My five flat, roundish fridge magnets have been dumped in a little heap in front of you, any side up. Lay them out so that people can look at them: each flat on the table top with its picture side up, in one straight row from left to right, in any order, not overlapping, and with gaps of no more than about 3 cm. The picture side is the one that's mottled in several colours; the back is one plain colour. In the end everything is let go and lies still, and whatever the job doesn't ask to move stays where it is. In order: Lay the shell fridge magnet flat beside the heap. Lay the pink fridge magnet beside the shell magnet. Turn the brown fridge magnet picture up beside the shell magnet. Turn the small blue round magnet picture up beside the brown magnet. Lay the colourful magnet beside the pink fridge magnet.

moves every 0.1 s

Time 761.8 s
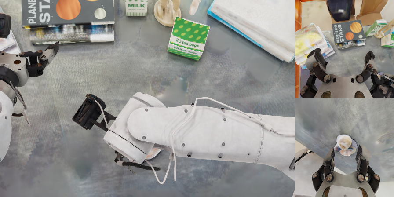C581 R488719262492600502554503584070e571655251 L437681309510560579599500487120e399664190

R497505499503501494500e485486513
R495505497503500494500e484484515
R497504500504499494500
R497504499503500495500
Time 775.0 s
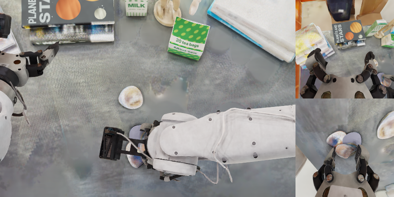C581 R497729257478598503515500599064e584636259 L437681309510560579599500487120e399664190

R500500499500500500485
R500496500
R500492500
R499480504
R498470508
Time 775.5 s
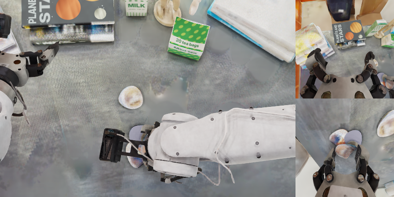C581 R498724256479598502515501599064e585635259 L437681309510560579599500487120e399664190

R496468512
R497471513
R497483509
R498493506e502501499
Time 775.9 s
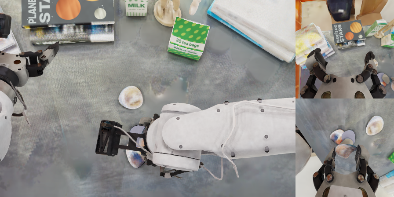C581 R497716259479598503515501599064e586631260 L437681309510560579599500487120e399664190

R499498502e502503498
R498498502
R499498502
R499498502
R499498502
R499499502
hold
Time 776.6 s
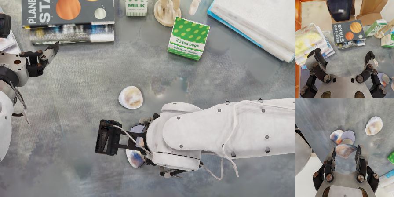C581 R497715259478598503515501599064e587631260 L437681309510560579599500487120e399664190

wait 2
R503500513
R506501525501500499490
R509502535
R510503536502501499490
